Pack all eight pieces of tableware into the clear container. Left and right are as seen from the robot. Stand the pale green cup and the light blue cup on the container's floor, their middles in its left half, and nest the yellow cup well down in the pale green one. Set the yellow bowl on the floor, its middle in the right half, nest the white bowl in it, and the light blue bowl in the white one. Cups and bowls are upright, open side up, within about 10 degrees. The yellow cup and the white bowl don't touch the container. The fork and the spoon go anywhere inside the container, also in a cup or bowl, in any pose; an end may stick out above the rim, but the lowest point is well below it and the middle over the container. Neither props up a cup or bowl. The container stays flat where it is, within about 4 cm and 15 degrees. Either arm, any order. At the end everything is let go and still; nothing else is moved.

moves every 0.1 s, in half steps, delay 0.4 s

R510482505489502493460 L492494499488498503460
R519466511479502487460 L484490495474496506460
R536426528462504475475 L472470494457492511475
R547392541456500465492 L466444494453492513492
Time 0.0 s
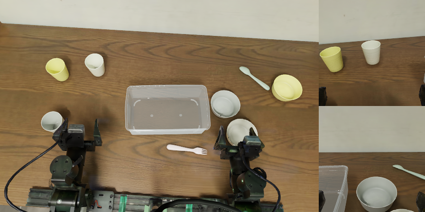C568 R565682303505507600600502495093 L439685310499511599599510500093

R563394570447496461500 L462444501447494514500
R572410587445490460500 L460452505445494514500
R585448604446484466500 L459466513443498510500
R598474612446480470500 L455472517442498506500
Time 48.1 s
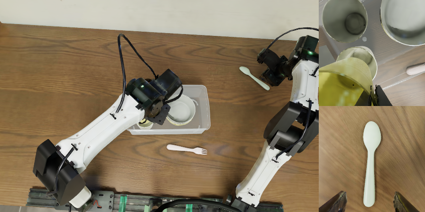C568 R611707367488591539567479571048 L498687316505597523590506456006

R492544505494500502500 L496482502
R494536504 L498486502
R496522500 L498490502
R500512498 L500494502
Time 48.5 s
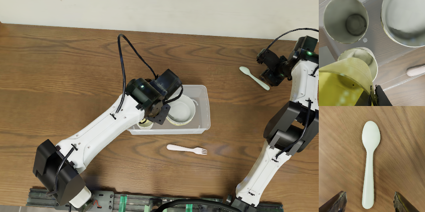C568 R611708367488592538567479571048 L498686316505597524590506457006

R500506498 L500496502
R500506498 L500496502
R500504498 L500496502
R500506496 L500496502
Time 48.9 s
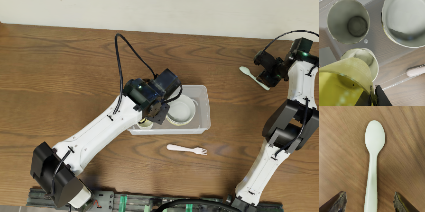C568 R610712368487592537566480572048 L497685316505597525590506457006

R500504498 L502496502
L502496502
L502496502
hold
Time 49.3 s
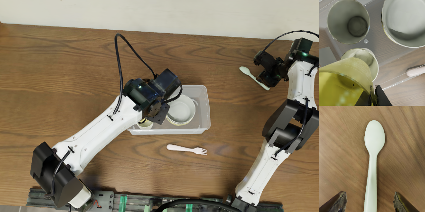C568 R610712368487592537566480572048 L497685316505597525590506457006

hold
hold
hold
hold
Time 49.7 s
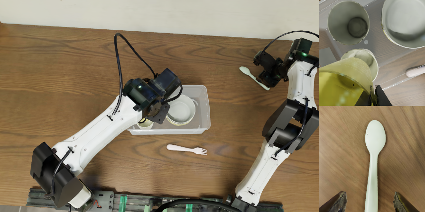C568 R610713368487592537567481572048 L498684317506596526590506457006

hold
L500518500
L500532502496500500495
L500566500494500500495
L498600494490500503495
L493606488488500505495
L491596487488500505495
L487588481484498507495
L489576485488498505495
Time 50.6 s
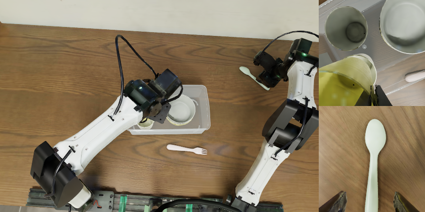C568 R610713368487592536567481572048 L499688318508596528590505457006

L493560490490498503495
L491554489490498505495
L491546491490498505495
L491542489490498505495
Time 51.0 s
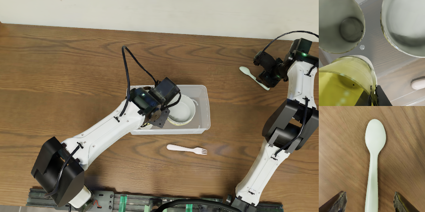C568 R610713368487592536567481572048 L499697318507596527590506456006

L491540489490498505495
L493538490490498505495
L493538490490498505495
L493538490490498503495
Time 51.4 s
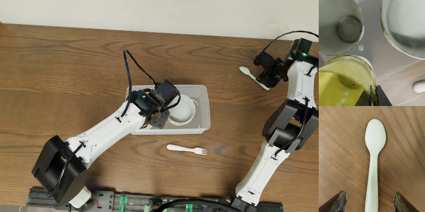C568 R610713368487592536567481572048 L499700318507596527590505456006

L493530490492498503495
L496518494
L498506500498498500519
L498502500500498500519
L509476513506498494513
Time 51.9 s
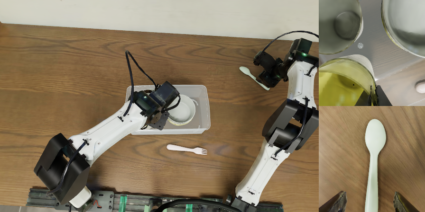C568 R610713368487592536567481572048 L498703317506597524590506456006

L522450527513498487500
L522432525513500487500
L519416519511500489500
L512384505507502491500
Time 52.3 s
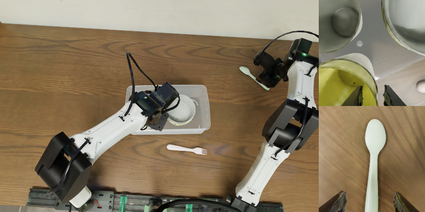C568 R610713368487592536567481572048 L498705317505597523590506456023

L510358497508506493500
L540394471506538500525
L566448441501570510525
L578500412496596522512
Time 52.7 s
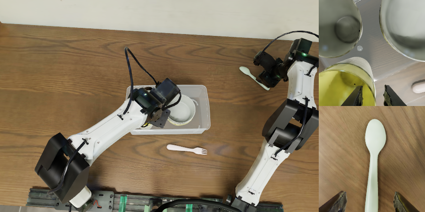C568 R610713368487592536567481572048 L499699318507597524590505456023

L586526404492608529500
L588528408498610528500
L592516414504612526500
L595516421509612521500
